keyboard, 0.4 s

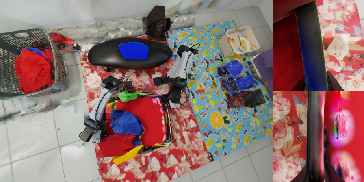R 368 834 48, -2 86 -52, -98 -11 -15, 16. L -150 840 -148, 13 93 -33, -99 13 -1, 20. Camera 1160, 13 98 17, 99 -13 0

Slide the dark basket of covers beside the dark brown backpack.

R> f8 i1 z26 L> x20
